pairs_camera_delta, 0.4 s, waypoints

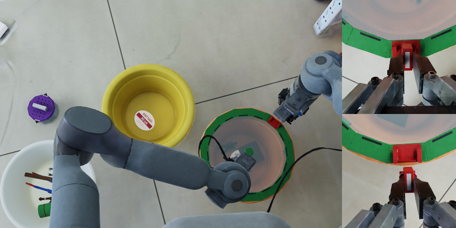R 347 -2 1326, -8 32 94, -74 -65 16, 12. L 146 215 1273, 4 19 98, 74 65 -16, 12. Camera 1433, 0 -23 -97

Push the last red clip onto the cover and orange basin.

R: position x=-9 y=+8 z=-2 rotation rx=+0.0 ry=+0.0 rz=-0.3 grip=-12 | L: position x=-1 y=+1 z=+0 rotation rx=+0.1 ry=+0.0 rz=+0.1 grip=-12
